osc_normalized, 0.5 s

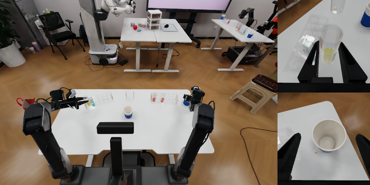R 486 -516 139, 82 -29 -50, -33 -94 0, 89. L 423 304 170, 53 -77 -34, -82 -57 0, 29. Camera -120 -69 856, 67 -2 -74, -1 -100 2

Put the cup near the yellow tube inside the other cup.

[0.138, -0.075, -0.251, 0.002, 0.004, -0.001, -0.88, 0.187, 0.156, -0.071, 0.000, 0.000, 0.000, 0.47]
